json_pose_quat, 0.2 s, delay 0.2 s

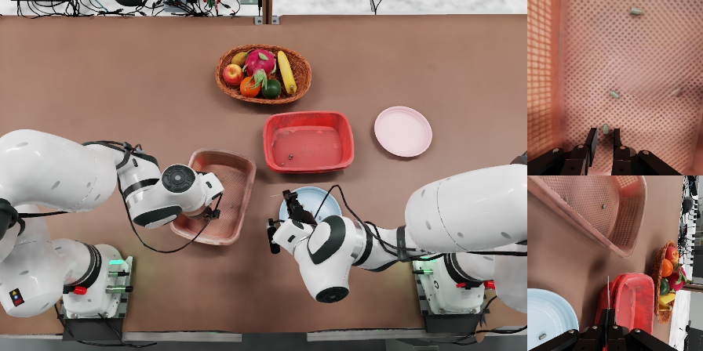R 190 -46 136, 79 21 -58, 56 15 82, 4. L 156 219 21, 0 1 -100, -21 -98 -1, 22. Camera -89 23 1049, 35 0 -94, -1 -100 0
{"right": {"position": [0.190, -0.046, 0.136], "rotation": [0.280, 0.538, 0.706, 0.365], "gripper": 0.004}, "left": {"position": [0.156, 0.219, 0.021], "rotation": [0.006, -0.995, 0.103, 0.000], "gripper": 0.022}}

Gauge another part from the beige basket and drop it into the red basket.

{"right": {"gripper": 0.000}, "left": {"position": [0.156, 0.218, 0.020], "rotation": [0.002, -0.995, 0.100, 0.001], "gripper": 0.021}}
